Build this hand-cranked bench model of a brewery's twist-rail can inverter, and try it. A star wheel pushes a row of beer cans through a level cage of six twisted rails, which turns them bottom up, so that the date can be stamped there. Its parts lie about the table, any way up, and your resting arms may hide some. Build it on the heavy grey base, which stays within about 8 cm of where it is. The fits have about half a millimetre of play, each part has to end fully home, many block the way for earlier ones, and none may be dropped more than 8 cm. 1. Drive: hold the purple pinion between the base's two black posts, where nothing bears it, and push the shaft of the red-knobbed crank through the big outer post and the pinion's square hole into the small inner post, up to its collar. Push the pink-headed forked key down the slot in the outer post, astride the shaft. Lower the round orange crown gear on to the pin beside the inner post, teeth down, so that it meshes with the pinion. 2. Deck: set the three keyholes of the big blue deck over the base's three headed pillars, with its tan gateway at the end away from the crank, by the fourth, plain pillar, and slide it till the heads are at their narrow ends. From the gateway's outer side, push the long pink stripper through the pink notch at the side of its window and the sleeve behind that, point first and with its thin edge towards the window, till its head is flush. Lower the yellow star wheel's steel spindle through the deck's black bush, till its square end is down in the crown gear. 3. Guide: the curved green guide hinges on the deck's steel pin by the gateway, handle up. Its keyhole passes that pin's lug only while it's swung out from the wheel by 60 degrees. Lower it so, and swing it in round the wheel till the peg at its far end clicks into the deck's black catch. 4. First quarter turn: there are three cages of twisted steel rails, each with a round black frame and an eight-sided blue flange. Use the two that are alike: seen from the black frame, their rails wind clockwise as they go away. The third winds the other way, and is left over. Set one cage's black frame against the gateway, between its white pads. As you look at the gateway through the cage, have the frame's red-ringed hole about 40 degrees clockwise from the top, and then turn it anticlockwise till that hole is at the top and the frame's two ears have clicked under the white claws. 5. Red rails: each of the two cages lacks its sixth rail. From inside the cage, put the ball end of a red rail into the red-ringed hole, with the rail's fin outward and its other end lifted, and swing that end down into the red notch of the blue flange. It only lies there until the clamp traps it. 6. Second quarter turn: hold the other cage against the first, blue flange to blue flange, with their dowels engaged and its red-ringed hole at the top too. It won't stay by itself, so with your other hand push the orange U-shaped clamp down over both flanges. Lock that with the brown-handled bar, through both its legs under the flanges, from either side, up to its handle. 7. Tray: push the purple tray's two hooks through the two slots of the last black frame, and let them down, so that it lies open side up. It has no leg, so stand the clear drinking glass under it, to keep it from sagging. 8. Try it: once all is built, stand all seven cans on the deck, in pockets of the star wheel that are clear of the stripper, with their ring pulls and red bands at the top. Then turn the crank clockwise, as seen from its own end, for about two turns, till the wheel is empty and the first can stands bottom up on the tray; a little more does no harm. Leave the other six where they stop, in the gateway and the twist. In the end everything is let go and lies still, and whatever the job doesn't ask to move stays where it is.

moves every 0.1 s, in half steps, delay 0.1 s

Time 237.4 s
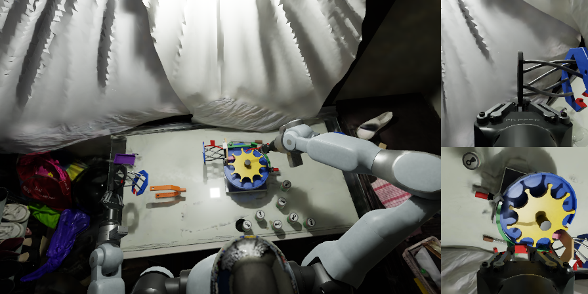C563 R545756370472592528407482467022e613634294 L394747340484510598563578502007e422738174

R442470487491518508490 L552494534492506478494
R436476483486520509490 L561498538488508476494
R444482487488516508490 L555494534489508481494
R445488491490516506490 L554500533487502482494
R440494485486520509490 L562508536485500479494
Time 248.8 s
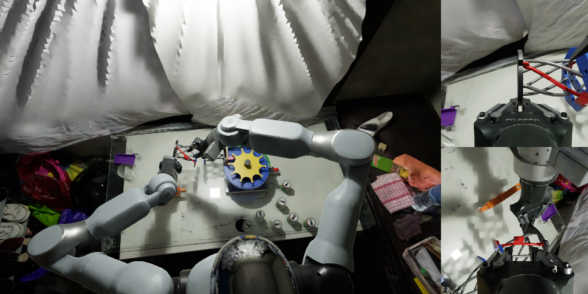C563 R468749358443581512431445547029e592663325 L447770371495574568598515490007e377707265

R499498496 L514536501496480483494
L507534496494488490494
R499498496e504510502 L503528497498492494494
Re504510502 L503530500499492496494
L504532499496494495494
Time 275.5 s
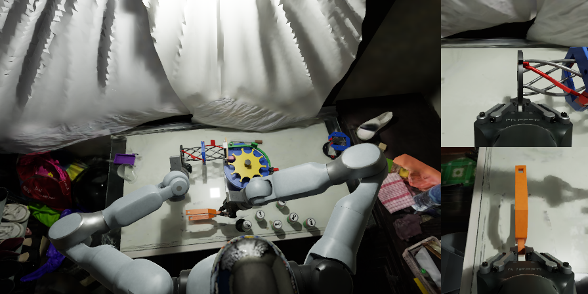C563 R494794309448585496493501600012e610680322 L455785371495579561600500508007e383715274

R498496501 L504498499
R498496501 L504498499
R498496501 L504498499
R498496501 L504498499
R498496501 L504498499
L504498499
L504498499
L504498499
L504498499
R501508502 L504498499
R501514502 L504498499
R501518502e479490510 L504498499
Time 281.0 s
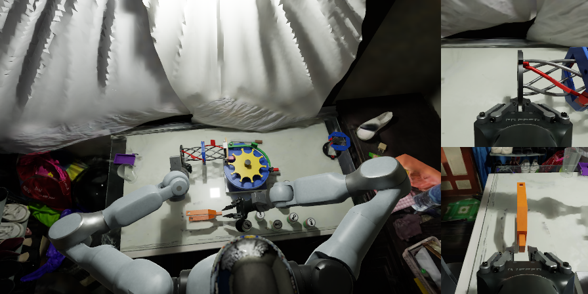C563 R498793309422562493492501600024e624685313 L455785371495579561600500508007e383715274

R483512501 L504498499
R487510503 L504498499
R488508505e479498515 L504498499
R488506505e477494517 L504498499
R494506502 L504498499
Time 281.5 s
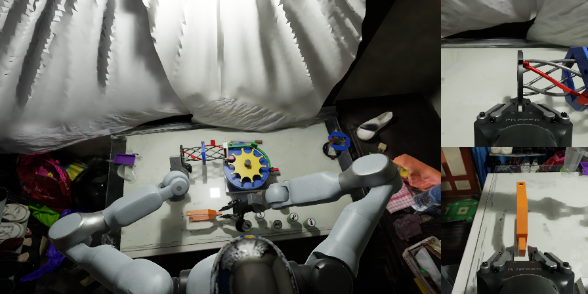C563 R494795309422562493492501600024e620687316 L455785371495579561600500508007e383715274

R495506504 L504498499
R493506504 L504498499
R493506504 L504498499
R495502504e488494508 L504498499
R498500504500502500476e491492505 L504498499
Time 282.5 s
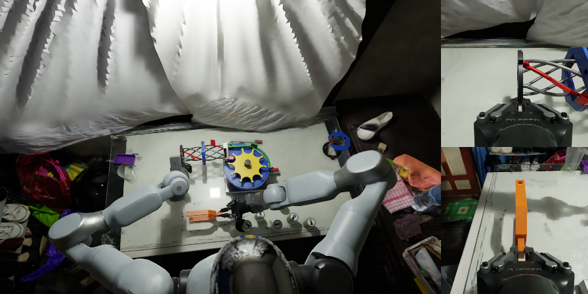C563 R493797309422562493492502600012e617685318 L455785371495579561600500508007e383715274

R501498504 L504498499
R500498506 L504498499
R500498506 L504498499
R498500504 L504498499
R500500503 L504498499
R500498503 L504498499
R498498504 L504498499
R498498504 L504498499
R500498503 L504498499
R498498504 L504498499
R498498504 L504498499
R500498503 L504498499
R498498504 L504498499
R498498504 L504498499
R500498503 L504498499
R498498504 L504498499
R498498504 L504498499
R500498503 L504498499
R498498504 L504498499
R498498504 L504498499
R500498503 L504498499
R498498504 L504498499
R498498504 L504498499
R498498504 L504498499
R498498504 L504498499
R500470506 L504498499
R501442507 L504498499
R509418526511500501490 L504498499
R519408547520498499490 L504498499
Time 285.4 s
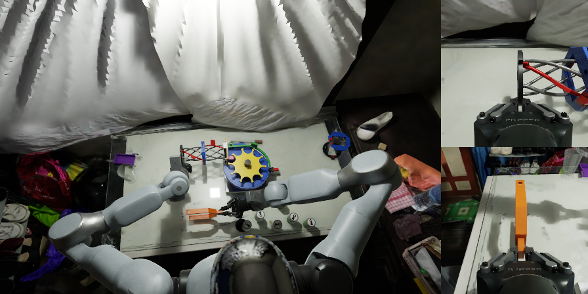C563 R494788311422563495492499600012e620679315 L455785371495579561600500508007e383715274

R523404559521498498490 L504498499
R523404564523498496490 L504498499
R523404564524498498490e543454443 L504498499
R523402564524498498490e542464441 L504498499
R524402566524500498490 L504498499
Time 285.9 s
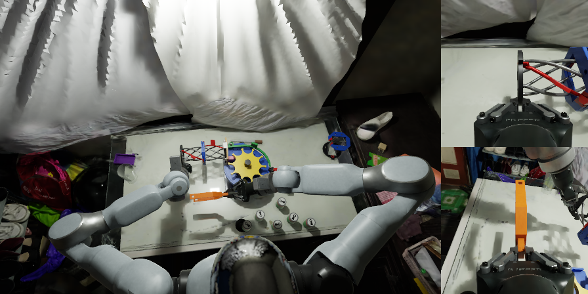C563 R500768325425565504490482598012e628666304 L455785371495579561600500508007e383715274

R523400567526498497490 L504498499
R521404568526496494490 L504498499
R519404573528496490490 L504498499
R515406576530494485490 L504498499
R511408575531492481490 L504498499
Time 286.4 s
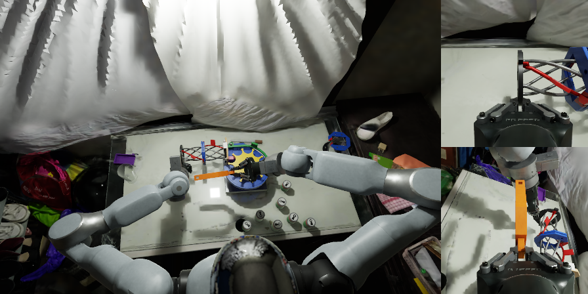C563 R506745341429568516485462591012e632656293 L455785371495579561600500508007e383715274

R505418571530492477490 L504498499
R500424565530490477490e464452501 L504498499
R496434561529488475490e460454505 L504498499
R494440558526490475490 L504498499
R490448550525488474490 L504498499
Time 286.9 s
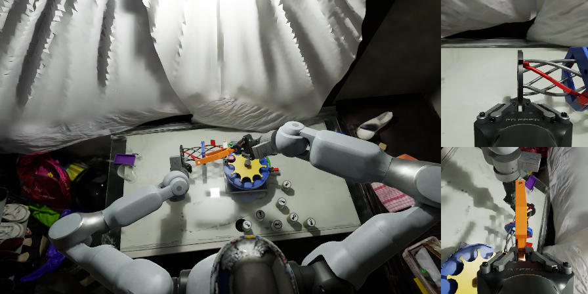C563 R508729356442577529467446577012e624643292 L455785371495579561600500508007e383715274

R487454547525486474490 L504498499
R484466543524486472490 L504498499
R481472537521486472490 L504498499
R477476532521486472490 L504498499
R479478534521486472490 L504498499
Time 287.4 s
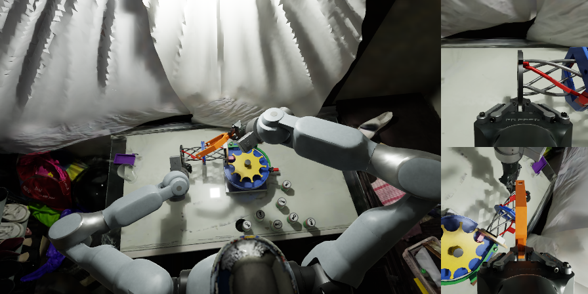C563 R505722367458582539444443560012e608631294 L455785371495579561600500508007e383715274

R476484528520484470490 L504498499
R474488528518482472490 L504498499
R471496522518482472490e438484513 L504498499
R469502519518482472490 L504498499
R462514508514480473490 L504498499
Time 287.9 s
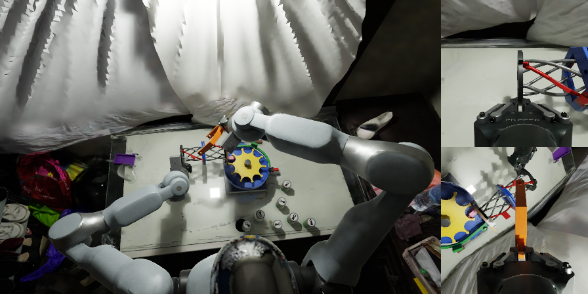C563 R501720374474584548422452541012e591624297 L455785371495579561600500508007e383715274

R462520508514478473490 L504498499
R463526505514478473490e445510528 L504498499
R463530503512478471490e449520535 L504498499
R456534498509478474490 L504498499
R456532501511478473490 L504498499
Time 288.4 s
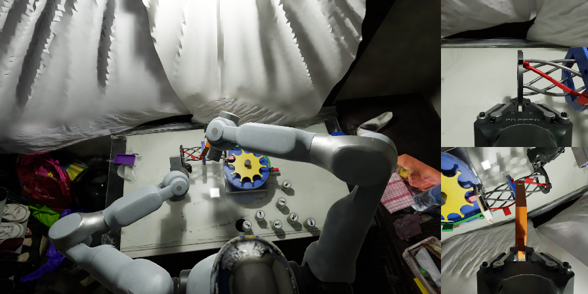C563 R493726376485583554406471519012e576624302 L455785371495579561600500508007e383715274

R476518502507488484490e475524529 L504498499
R481516503506490485490e491532536 L504498499
R476518502506488485490 L504498499
R471520496506486485490 L504498499
R484510500504492492490e498528528 L504498499
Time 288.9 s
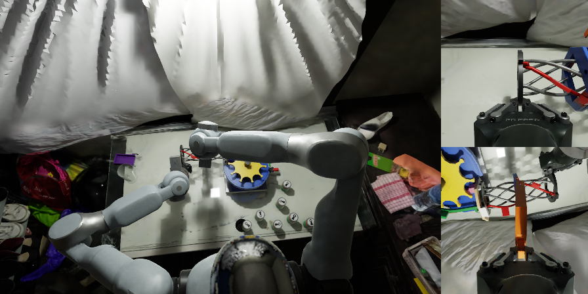C563 R486731376492580559401488503012e566629308 L455785371495579561600500508007e383715274

R491508505504494492490e508536535 L504498499
R486512499502494493490 L504498499
R485512497502492493490 L504498499
R487508500502494493490e501530526 L504498499
R490506503503494495490e504538533 L504498499
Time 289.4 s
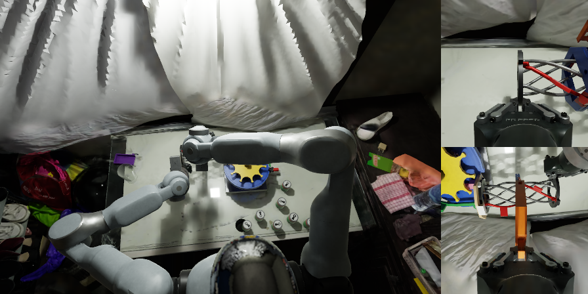C563 R485733377495579561400495497012e563633312 L455785371495579561600500508007e383715274

R486512499502494496490 L504498499
R489510499502494493490 L504498499
R493506498500496494490e501530523 L504498499
Re511530522 L504498499
L504498499
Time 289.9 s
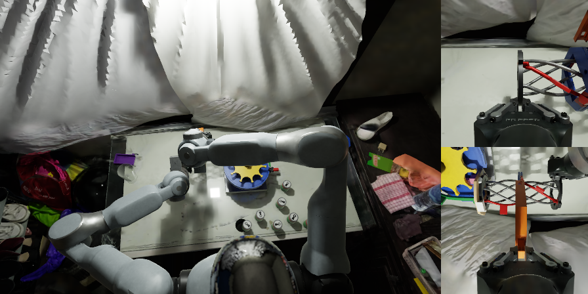C563 R483735377496578562400500493012e563639317 L455785371495579561600500508007e383715274

L504498499
L504498499
L504498499
L504498499
L504498499
L504498499
R498504504 L504498499
R498508507 L504498499
R499510508497498500490e511528519 L504498499
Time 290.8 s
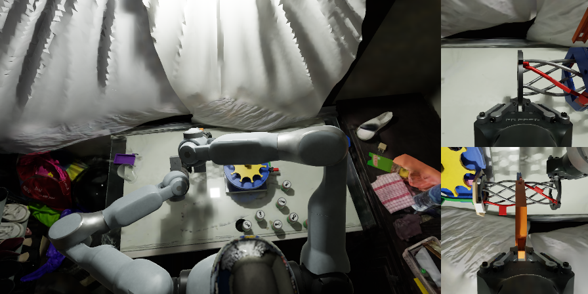C563 R482735378495578562400500493012e564642319 L455785371495579561600500508007e383715274

R498512507e514534522 L504498499
R498510504 L504498499
R497504500 L504498499
L504498499
L504498499
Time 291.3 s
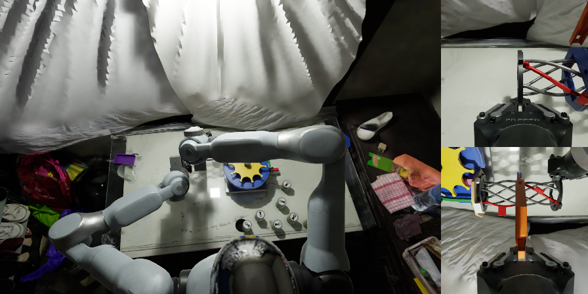C563 R482737379495579561400500492012e566646322 L455785371495579561600500508007e383715274

L504498499
L504498499
L504498499
L504498499
R499502498 L504498499
R499506498 L504498499
R499508498 L504498499
R500512497e508522512 L504498499
R502516499e509526516 L504498499
R499518496 L504498499
R500514497 L504498499
R500510497 L504498499
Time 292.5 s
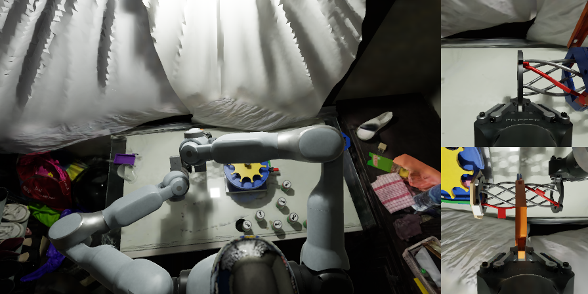C563 R482739379495579561400500492012e566650323 L455785371495579561600500508007e383715274

R500512497 L504498499
R500514497e505518509 L504498499
R499516498e505522512 L504498499
R500516497497500500490 L504498499
R500520494 L504498499
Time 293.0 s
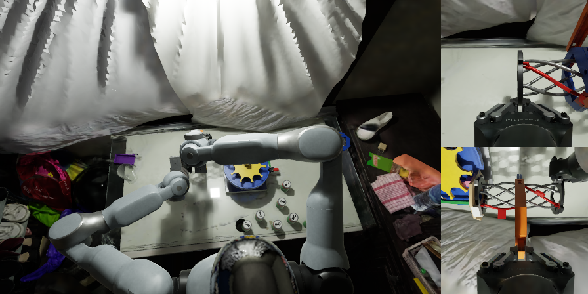C563 R482741380495578562400500492012e567652325 L455785371495579561600500508007e383715274

R500522494 L506498500
R502526493 L506496500
R501526492 L504496499
R500500500500500500490 L504496499
R500500500 L506496500
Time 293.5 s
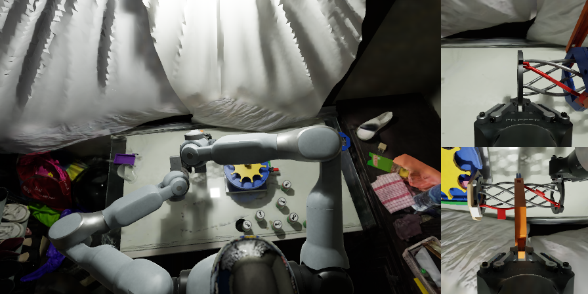C563 R482741380495578562400499492012e566653325 L455785371495579561600500508007e383715274

L504496499
L504496499
L504496499
R503506495501502502490 L504498499
R507508489503504503490 L504496499
R504506489501506502490 L504496499
R501506489 L504498499
R498506491 L506498498
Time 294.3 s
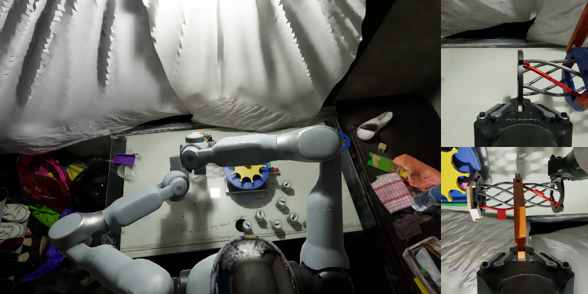C563 R482742379496577564400498495012e566653325 L455785371495579561600500508007e383715274

R495506494499498498490 L506496498
R496504495497496500490 L504498499
R496504498498494501490 L504498499
R500504500 L504498499
R503504500500494500490 L504498499
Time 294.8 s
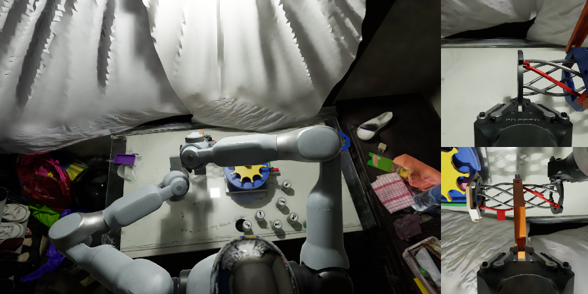C563 R482742379494577563400498493012e567653325 L455785371495579561600500508007e383715274

R504504499500494500490e519514507 L504498499
R506504498500494500490e521514506 L504498499
R503504495498498501490 L504498499
R501502492500502500490 L504498499
R498502494499504498490 L504498499
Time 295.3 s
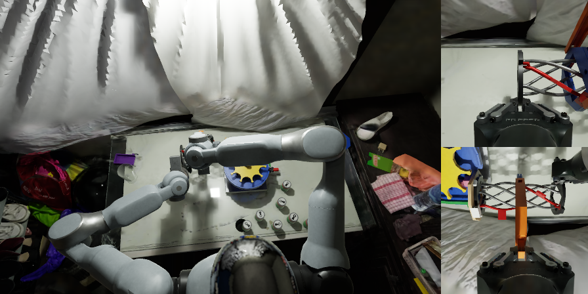C563 R483742380492577563400498490012e570654326 L455785371495579561600500508007e383715274

R495504497499504498490 L504498499
R495502497 L504498499
R497502497 L504498499
R499502496 L504498499
R499502496 L504498499
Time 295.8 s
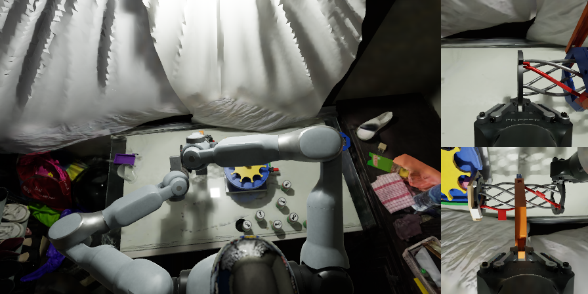C563 R482742379494577563400499492012e568654326 L455785371495579561600500508007e383715274

R499502496 L504498499
R499502496 L504498499
R499502496 L504498499
R497502497 L504498499
R497502497 L504498499
L504498499
L504498499
L504498499
L504498499
R499506498 L506498500
R499510498 L504498499
R499514498 L504498499
R500516497 L506498500
R500520497 L506498500
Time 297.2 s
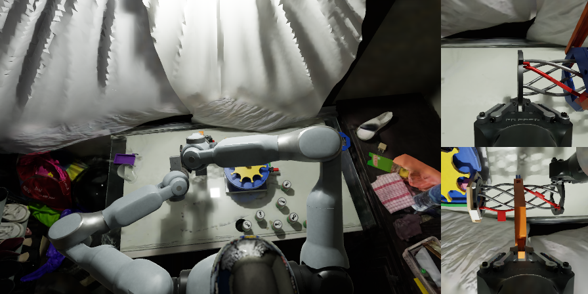C563 R482743379494577563400498493012e568655326 L455785371495579561600500508007e383715274

R502524499 L504498499
R502528499 L504498499
R500524497 L506498500
R500528500 L506498500
R500500500500500500490 L504498499
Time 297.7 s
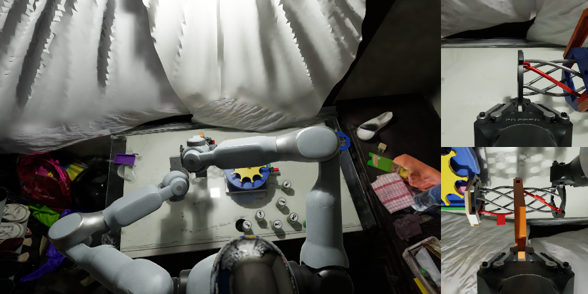C563 R482746379494577564400498493013e567656327 L455785371495579561600500508007e383715274

R500500500 L504498499
L504498499
L504498499
L504498499
R503502500501502502490 L504496499501502502494
R509502498501504502490 L503496497
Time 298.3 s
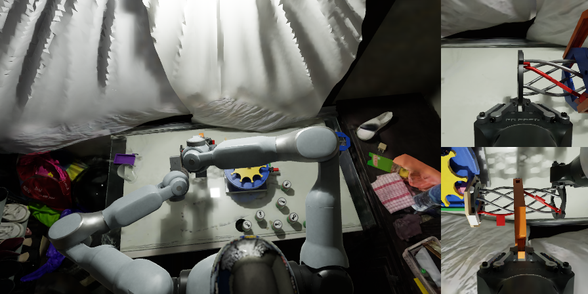C563 R482747379494577564400497494012e567657327 L455785371495579561600500508007e383715274

R506502498501506502490 L503496497
R503500497500506500490 L504496499
R499500498500502500490 L504498499
R497500500500498500490 L504498499
R497500503500496500490 L504498499
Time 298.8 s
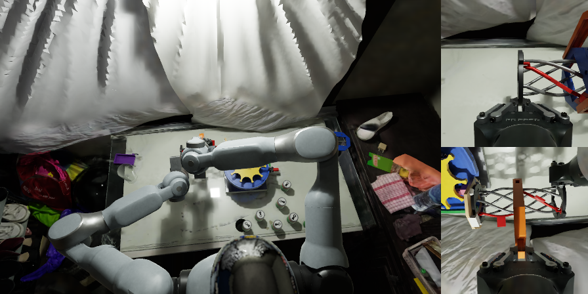C563 R482747378495577564400497497012e566657327 L455785371495579561600501508007e383715274

R497500505500494500490 L504496499
R501500507 L504496499
R504498507501496502490 L503498500
R507496505503494500490 L503498500
R508496504503494500490 L503498500
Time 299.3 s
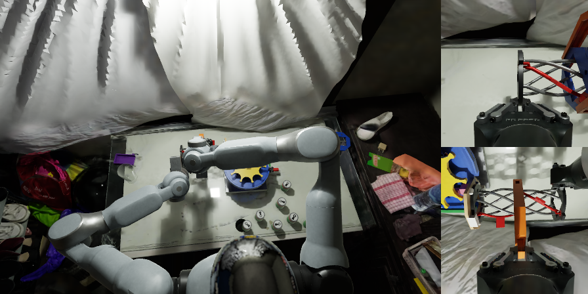C563 R482747378493577563400497493012e568657327 L455785371495579561600501508007e383715274

R505496503503498500490e512510505 L503498500
R504494502502502499490e504512505 L503496500
R500496503500504500490 L503498500e500490506
R497494505501506502490 L503498500e500490506
R497496505
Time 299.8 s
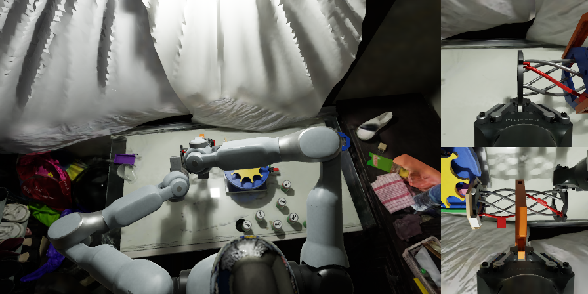C563 R483748378493577563400497493012e569659328 L455784371495579561600501507007e382714275

R498496504
R500494506 L504498499
R500494506 L504498499
R498494504
R498494504
R500494506
R500494506
R498494504
R498494504
R500494506
R500494506
R500494506
R498494504
R498494504
R498494504
R498494504
R498496504
R500496503
R500496503
R500496503
R500496503
R500496503
R500496503
R500496503
R500502503
R500506503
R500512503
R500514500
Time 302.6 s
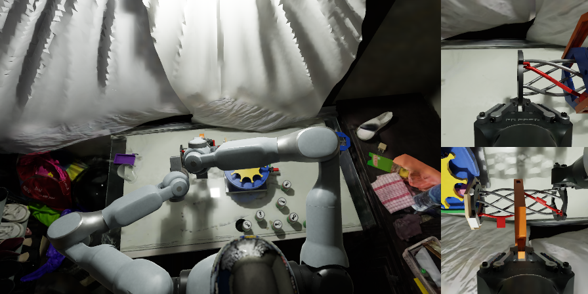C563 R483748379494576564400496494012e568659328 L455784371495579561600501508007e382714275

R502520499
R502524499
R502528499
R503530497
R503534497
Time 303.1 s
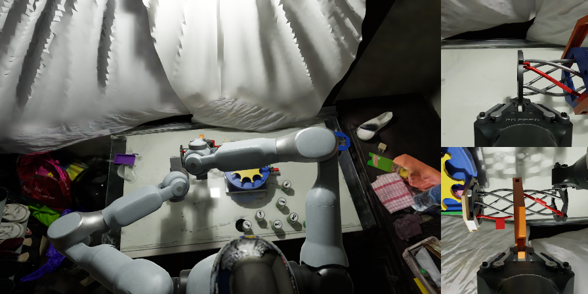C563 R482750379493576565400496494013e568660328 L455784371495579561600501508007e382714275

R500500500500500500490
R500500500 L504498499
R500504500 L504498499
R500504500
R500504500
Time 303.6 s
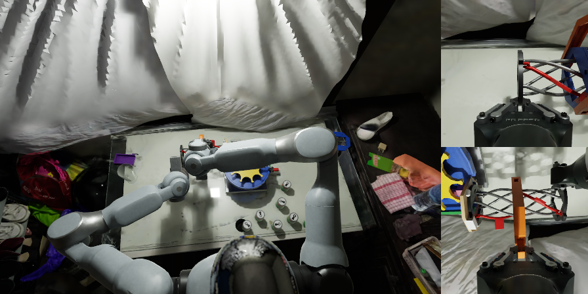C563 R482750379493575565400495495013e567660328 L455784371495579561600501508007e382714275

R506508495500502500490 L503498500
R512510490501506502490 L501498502
R512510490
R508510491
R505510490497504497490
R502510493497502497490
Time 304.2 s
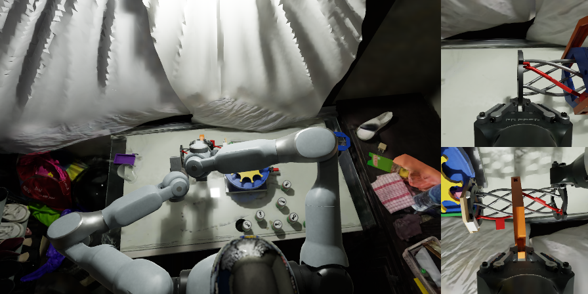C563 R482750379493574567400494497013e568660328 L455784371495579561600501507007e382714275

R499510493497498497490
R499510496499496498490
R500510497499494498490
R504510499499494498490
R507508499499494498490
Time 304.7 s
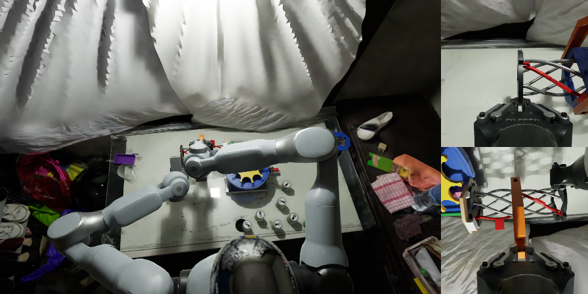C563 R482750379493574567400494496013e568660328 L455784371495579561600501507007e382714275

R509508498499494498490
R509508498499494498490
R507506496499498498490
R506506495499502498490
R503506495497504497490 Le501490507
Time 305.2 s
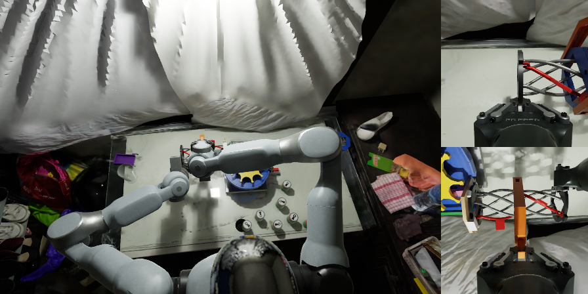C563 R483750379490574566400493493013e570661328 L455784371495579561600501507007e382714275

R502506496497506497490 Le501490507
R502506496e493510504
R502508496e498510504
R502508496
R502508496
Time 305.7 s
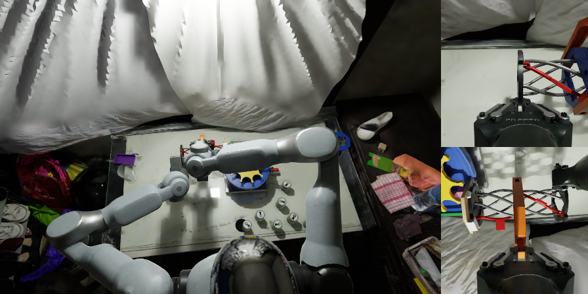C563 R483750379493574566400494495012e569661329 L455784371495579561600501507007e382712275

R502508496
R502508496
R502508496
R502506496
R502506496
R502506496
R502506496
R502504496
R502504496
R503504497
R503504497
R503504497
R503504497
R503504497
R503504497
R502504496
R502504499
R502502499
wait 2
R502508499
R502512499
R502516499
R502516499
R502518499
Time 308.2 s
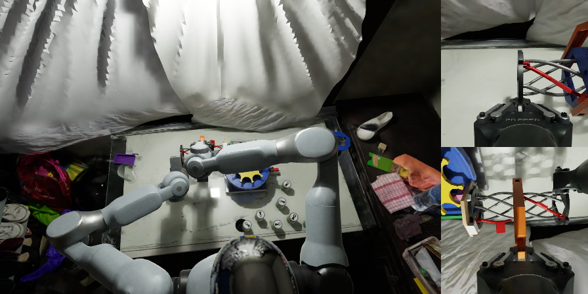C563 R483752378493575566400494496013e568662329 L455784371495579561600501507007e382712275

R500520500
R500522500
R500524500
R501524502
R503524500
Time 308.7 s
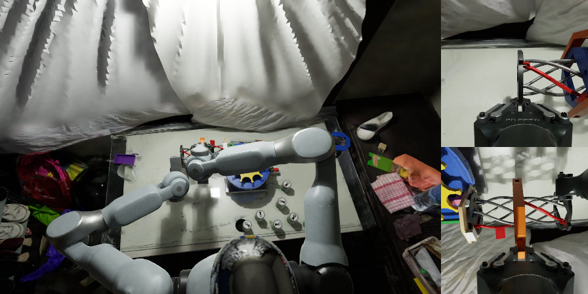C563 R483757378493575566400494496013e567665330 L455784371495579561600501507007e382712275

R502524499
R502524499e501526507
R502518499e502524506
R502516499
R503516500
